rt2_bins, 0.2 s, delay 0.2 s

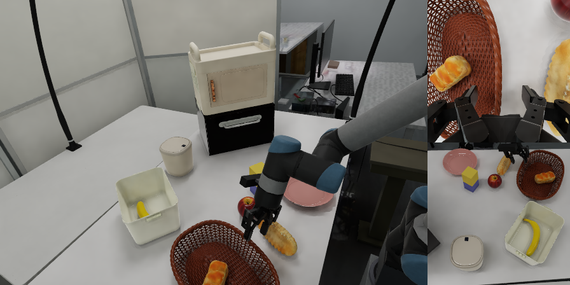R 406 219 101, 14 37 -92, -33 -86 -39, 62. Camera 170 690 758, 51 -68 -53, -83 -55 -10

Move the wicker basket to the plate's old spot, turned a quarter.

0 128 128 128 128 128 128 68
